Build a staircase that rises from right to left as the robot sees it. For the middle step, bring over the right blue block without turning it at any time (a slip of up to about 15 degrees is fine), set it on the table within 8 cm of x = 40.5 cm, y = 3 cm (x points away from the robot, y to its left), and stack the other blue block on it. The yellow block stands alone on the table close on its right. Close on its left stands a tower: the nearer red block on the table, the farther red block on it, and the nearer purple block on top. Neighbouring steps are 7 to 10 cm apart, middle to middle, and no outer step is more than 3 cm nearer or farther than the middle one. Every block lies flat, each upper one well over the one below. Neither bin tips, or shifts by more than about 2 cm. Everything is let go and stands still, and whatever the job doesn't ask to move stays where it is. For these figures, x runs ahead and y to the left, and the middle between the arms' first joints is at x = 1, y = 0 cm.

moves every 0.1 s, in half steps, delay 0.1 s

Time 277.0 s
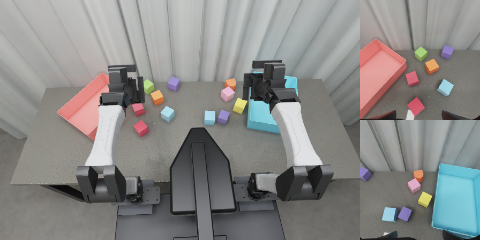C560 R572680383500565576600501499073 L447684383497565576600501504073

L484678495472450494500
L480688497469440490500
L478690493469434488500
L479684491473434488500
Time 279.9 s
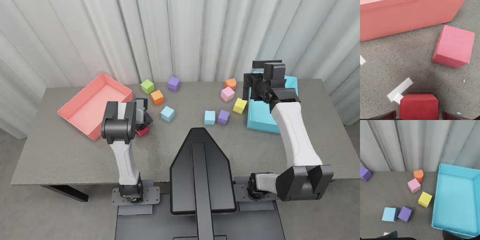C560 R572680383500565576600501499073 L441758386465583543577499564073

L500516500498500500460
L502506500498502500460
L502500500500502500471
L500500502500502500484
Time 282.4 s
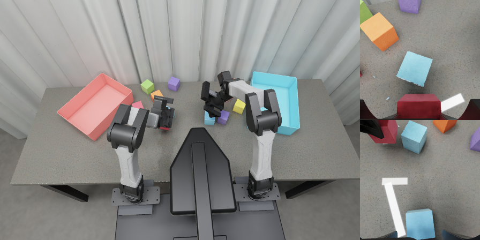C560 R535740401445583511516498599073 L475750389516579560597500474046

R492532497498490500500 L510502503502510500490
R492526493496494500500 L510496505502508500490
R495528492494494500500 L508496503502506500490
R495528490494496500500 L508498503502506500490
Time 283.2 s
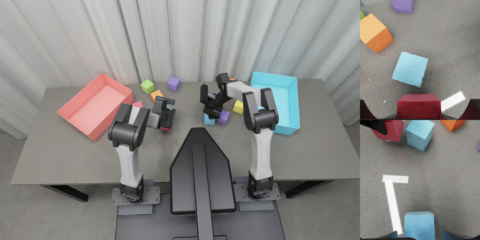C560 R534744401445583508510498599073 L476751389518578559595501470046

R498502496
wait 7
R502508498 L498508498498500500490
R502516498 L498516494494500500490
R502542502 L495538484488500503490
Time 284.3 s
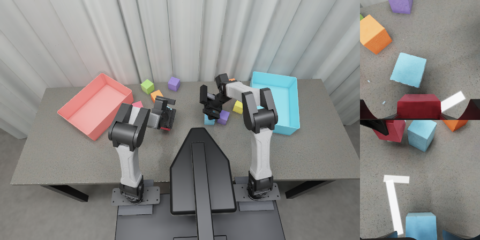C560 R534745401445583507510498599073 L477751389519578559595501469046

R504564504496500500500 L492556473484500505490
R506580494492500497500 L490562469482500505490
R507582492490500497500 L490560469482500505490
R506558496 L493544478486500503490
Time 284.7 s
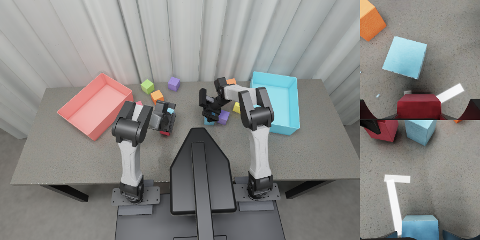C560 R533754402445584505510500600073 L476759385517583552595500468046

R506538498 L495530484490500503490
R504516504502500500460 L495522488492500501529
R504506504502500500460 L495520488492498501529
R504506500500500500472 L495520488494498502522
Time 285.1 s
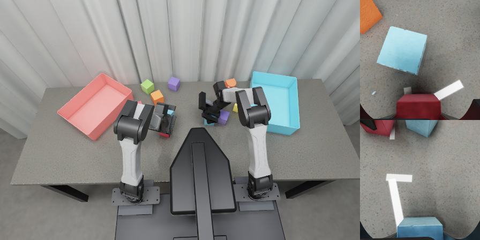C560 R534760401446584504510502599054 L475762383517585550595500468062

R504506500500500500481 L496508494
R504506500500500500481 L498504496
R504506500500500500481 L496504496
R504506502 L496504496
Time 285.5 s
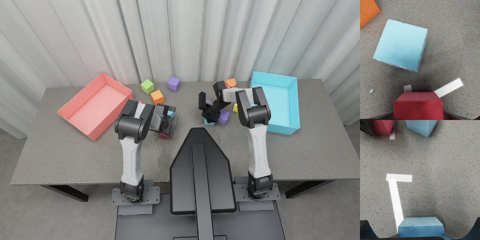C560 R534760401446584504510502600050 L475764382517586549595500468074

R503482508504502500490 L501482510504500500500
R501458514510502503490 L504460524510500497500
R493432510510500503490 L505418522514500497500
R485406507510500503490 L505374522518500495500
R458390497512502505490 L493334540522492493500
R428386495516502507490 L481322551524484494500
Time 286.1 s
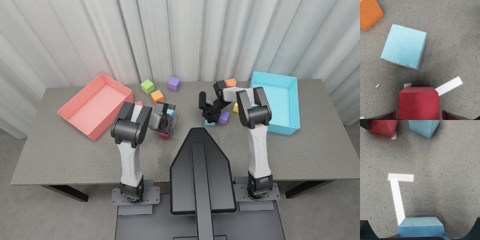C560 R533756400446584503509503600050 L475755381516586548595500468074

R401406481514502507490 L445376578516468495500
R396432465508504507490 L407426606512450497500
R401456455504506504490 L380466614508438499500
R409464456502510502490 L375494608502432500500
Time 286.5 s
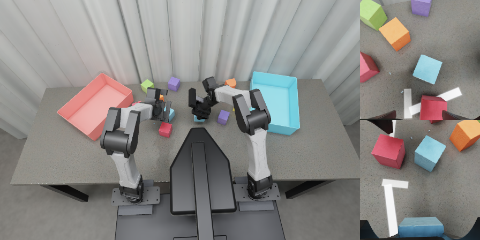C560 R517746398442581507505495600050 L466738392510583555599499483074

R411474458500512500490 L377508600498430500500
R410480460500512500490 L377502606502430500500
R422498463500512498490 L383504604508438501500
R434518466498512498490 L389510597510446501500
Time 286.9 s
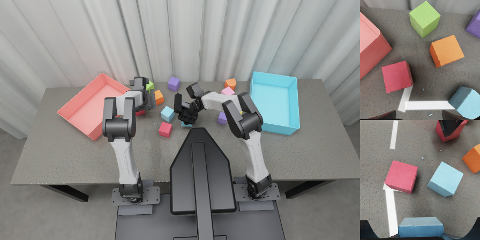C560 R499746391440580507505495600050 L447742408492585552599499517074

R468528476496512496490 L425514565506462502500
R495538482492512493490 L455516537504476502500
R513530489493512491490 L479506519504486500500
R516518493494510494490 L487494517506490500500
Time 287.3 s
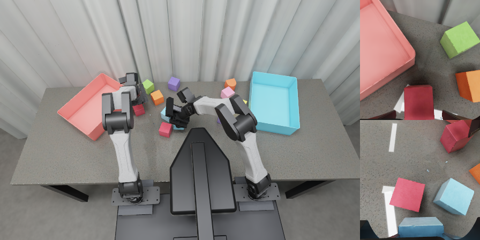C560 R491748388440579508506494600049 L436747416482584550594500534074

R512508495496508496490 L491486519508492501500
R512508495498506496490 L491484519506494502500
R512508495498506496490 L491486517506494502500
R513508493498506496490 L489486517506496502500
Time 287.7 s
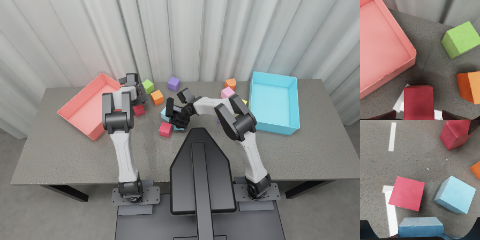C560 R492749388440580509508495600049 L435747416481584551593500536074

R510504495498504496490 L491488513
R504498498 L495492510
R500494502 L498496506
R500494500
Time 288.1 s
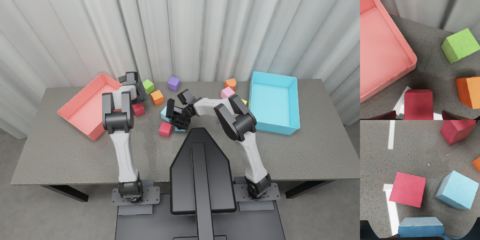C560 R493751387442581509510496599049 L435745418480583552593500537074

R500494500
R500494500
R498494500
R498494500
R498494500
R498494500
R498494500
R498494500
R498494500
R498494502
R498494502
R498494502
R498494502
R498494502
R498494502
R500504498498500500490 L498508500
R500514496 L500516500
R505534488492500495490 L500540498496500500500
